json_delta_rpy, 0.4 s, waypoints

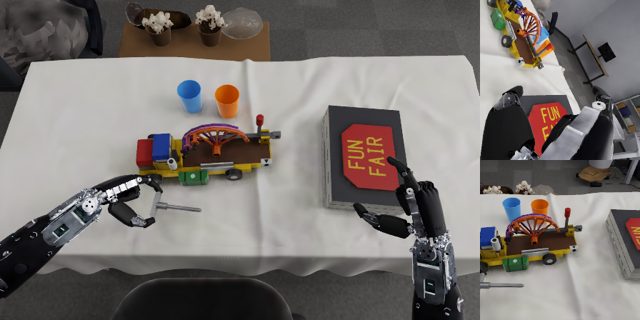R 322 -282 202, 77 59 -22, 51 -38 77, 99, tips 30 -24 143, 19 97 139, 2 26 75, -14 30 76, -32 34 79. L 325 167 67, -12 -71 -70, 99 -14 -3, 59, tips -16 7 143, -6 88 138, 6 33 70, 22 35 69, 39 39 69. Camera 112 -23 772, 42 0 -91, -1 -100 0

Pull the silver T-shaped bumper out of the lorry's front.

{"right": {"position": {"x": 0.0, "y": 0.0, "z": 0.1}, "rotation": {"roll": 0.1, "pitch": 0.1, "yaw": 0.0}}, "left": {"position": {"x": -28.1, "y": -157.9, "z": -14.0}, "rotation": {"roll": 0.7, "pitch": -0.7, "yaw": -3.0}, "grip": 0.12, "thumb": {"thumb_x": 0.0, "thumb_y": -0.1, "thumb_z": 0.0}, "index": {"index_x": 0.0, "index_y": -0.2, "index_z": 0.0}}}
